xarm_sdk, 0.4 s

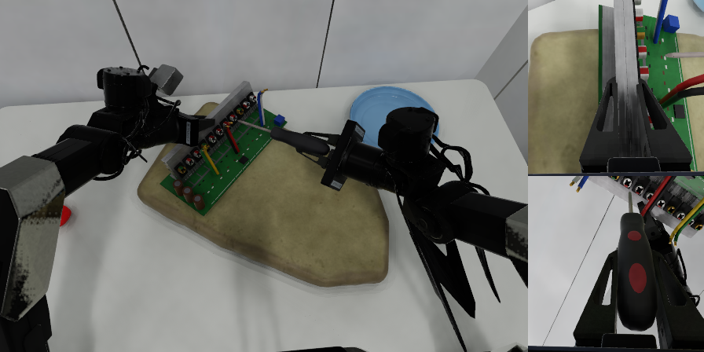R 386 -90 156, 62 70 -34, -76 45 -47, 26. L 484 85 106, 50 -69 -52, -63 -70 34, 16. Camera 62 6 646, 48 -4 -88, -7 -100 0
right.set_servo_cartesian([385.9, -89.9, 155.7, -125.9, 54.5, -72.1])
right.set_gripper_position(231)
left.set_servo_cartesian([484.2, 84.6, 106.4, 147.0, -51.6, -14.8])
left.set_gripper_position(143)

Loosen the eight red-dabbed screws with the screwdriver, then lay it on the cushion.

right.set_servo_cartesian([391.5, -88.6, 150.8, -143.2, 64.2, -92.3])
right.set_gripper_position(0)
left.set_servo_cartesian([480.5, 81.6, 103.4, 146.6, -50.0, -15.6])
left.set_gripper_position(0)
